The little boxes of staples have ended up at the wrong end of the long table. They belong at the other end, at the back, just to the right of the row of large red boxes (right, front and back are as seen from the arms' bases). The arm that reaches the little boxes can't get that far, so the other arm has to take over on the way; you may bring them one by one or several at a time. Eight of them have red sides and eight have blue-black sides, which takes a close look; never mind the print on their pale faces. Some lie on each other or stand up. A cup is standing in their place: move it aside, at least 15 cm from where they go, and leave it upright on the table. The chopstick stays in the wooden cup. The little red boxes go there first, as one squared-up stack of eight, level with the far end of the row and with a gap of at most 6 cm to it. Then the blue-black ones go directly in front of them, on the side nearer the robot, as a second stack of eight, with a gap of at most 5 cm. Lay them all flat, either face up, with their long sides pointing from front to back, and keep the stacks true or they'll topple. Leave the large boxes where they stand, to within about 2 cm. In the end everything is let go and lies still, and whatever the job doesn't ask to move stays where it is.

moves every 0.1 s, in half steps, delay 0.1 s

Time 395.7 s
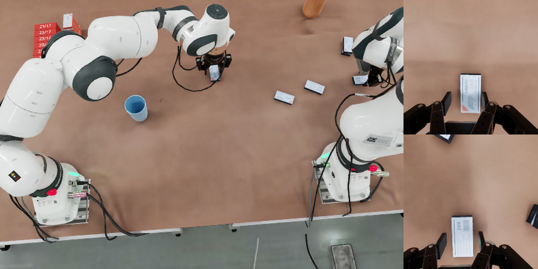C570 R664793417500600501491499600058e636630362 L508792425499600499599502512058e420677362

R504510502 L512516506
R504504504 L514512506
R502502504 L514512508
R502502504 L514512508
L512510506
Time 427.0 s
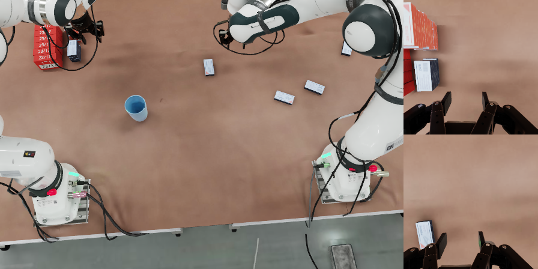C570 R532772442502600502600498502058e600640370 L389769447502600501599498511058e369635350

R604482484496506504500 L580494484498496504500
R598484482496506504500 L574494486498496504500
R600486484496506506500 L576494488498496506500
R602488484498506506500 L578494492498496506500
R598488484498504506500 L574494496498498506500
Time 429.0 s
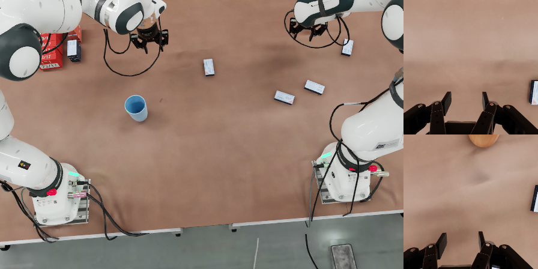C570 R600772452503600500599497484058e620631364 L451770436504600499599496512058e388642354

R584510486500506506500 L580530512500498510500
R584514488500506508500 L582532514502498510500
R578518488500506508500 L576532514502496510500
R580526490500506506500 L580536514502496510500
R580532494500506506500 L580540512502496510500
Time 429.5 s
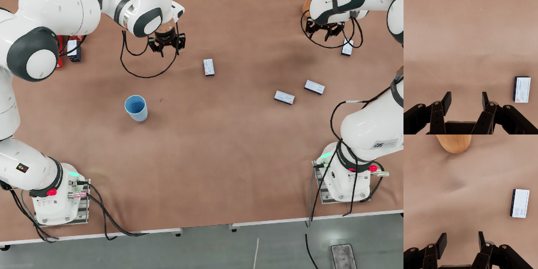C570 R617774454503600500598497480058e623632365 L467773434504600499599496511058e395648358

R574534494498506506500 L576538514502498510500
R576536496498506506500 L578540514502498510500
R580536500500506506500 L580542514502498510500
R574532504500506506500 L576540516504496510500
R578532508500506506500 L578542516504496510500
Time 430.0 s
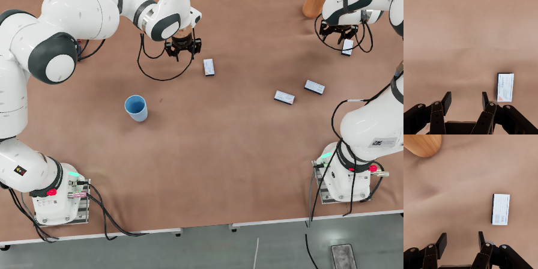C570 R632780454503600500597497476058e627634369 L482778432504600498599496511058e402655361

R576530512500508506500 L578542514504496510500
R572530513500506506500 L574540516504496510500
R550522509500504506500 L552532519504496510500
R542522507500504506500 L542532521506496510500
R534520505500504506500 L532530523506496510500
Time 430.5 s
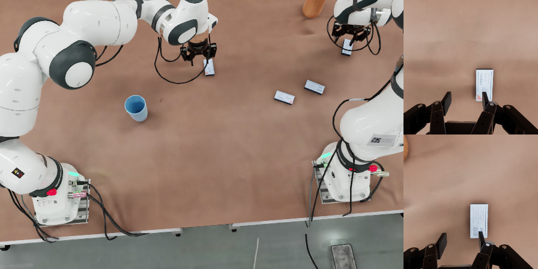C570 R646785456503600500596497472058e631637374 L496783430504600497599496511058e410665363

R532518505500504506500 L528528521506496510500
R530516503500502506500 L526526519506496510500
R528514503502502506500 L522524518506496510500
R524512502502502506500 L518522518506496510500
R520510500 L512520518506496512500
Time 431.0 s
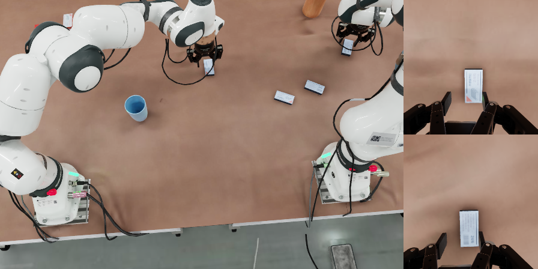C570 R652788458502600499595498470058e633639377 L501786430505600497599496512058e413670363

R514512500 L508524520506496512500
R510516500 L504526520506498512500
R508518500 L502528520506498510500
R506514498 L498526520506496510500
R504508498 L496520520508496510500
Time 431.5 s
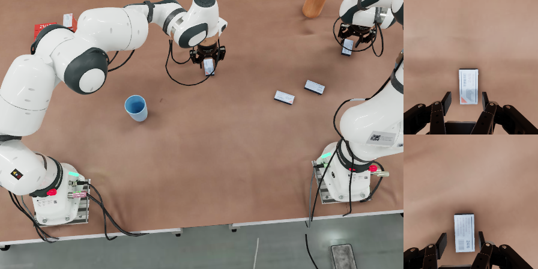C570 R654790458502600500595498470058e634640379 L504788430504600496599496511058e415673364

R502504498 L496516520508496510500
L496512520508496510500
L496512520508498510500
R502500496 L496512518508498510500
R502500496 L498512514506498508500
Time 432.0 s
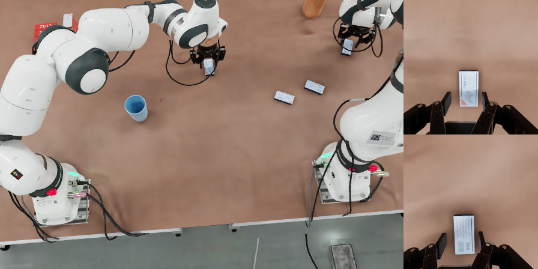C570 R654791458501600500595499470058e634641380 L503789431503600498599497512058e415674364

R502500496 L500508510504498506500
R500500496 L500504506
R498500496 L498500504
R498500496 L496498502
R498500496 L496498500
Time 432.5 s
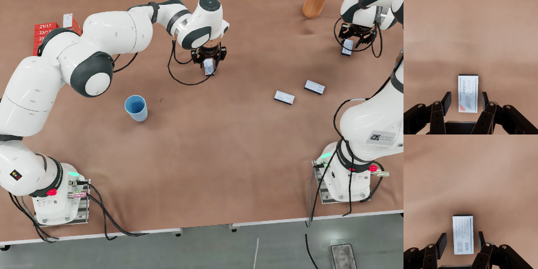C570 R655791458500600500595500470058e634641380 L504791432500600500599500513058e417676364

R498500496 L496498498
R498500496 L498498498
R498500496 L498498498
R498500496 L498498498
L498498498
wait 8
R500506500 L502508496
R500516500 L506518494
R500522500 L506524494
R500528500 L506532494
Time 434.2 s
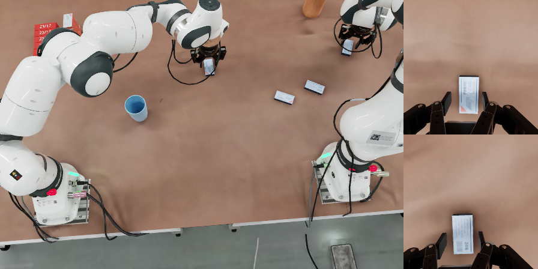C570 R654792458500600500595500470058e634641380 L503791433500600500599500513058e417677364

R500526502 L508528494
R500520504 L508524496
R500514506 L510516498
R500510506 L512512500
R500508506 L512510500
